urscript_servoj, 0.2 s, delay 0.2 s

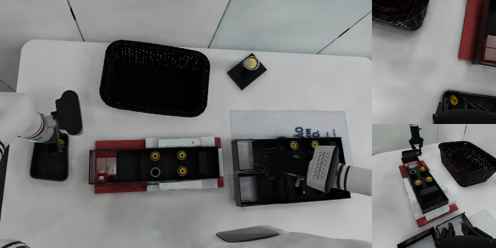R joints 11 67 -152 -115 -124 -15 161, 216 -101 109, 28 65 -71, 92 -39 0, 15. L joints -27 -67 -46 -61 -86 60 259, 287 444 38, 0 0 -100, -98 -18 0, 22. Camera 148 208 858, 22 -14 -97, -4 -99 14
servoj([0.1989, 1.1619, -2.6579, -2.0124, -2.1700, -0.2579, 2.8068]) # right
rq_move(192) # right
servoj([-0.4653, -1.1683, -0.8002, -1.0561, -1.4923, 1.0425, 4.5198]) # left
rq_move(163) # left

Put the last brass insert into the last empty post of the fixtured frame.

rq_move(188) # right
servoj([-0.4640, -1.1983, -0.7899, -1.0206, -1.4816, 1.0265, 4.5335]) # left
rq_move(167) # left
